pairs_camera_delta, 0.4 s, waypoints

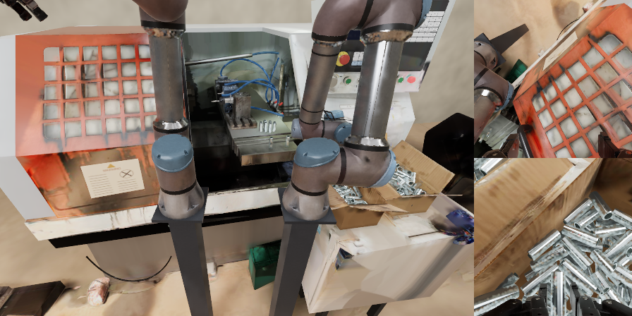R 468 108 1011, 26 91 33, -65 42 -63, 28. L -523 -362 591, 27 51 82, -84 -30 46, 88. Camera 732, 0 -84 -55

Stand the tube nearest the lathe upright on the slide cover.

R: position x=-1 y=+4 z=+3 rotation rx=+0.0 ry=-0.1 rz=+0.0 grip=-1 | L: position x=+0 y=+0 z=+0 rotation rx=+0.1 ry=+0.1 rz=+0.1
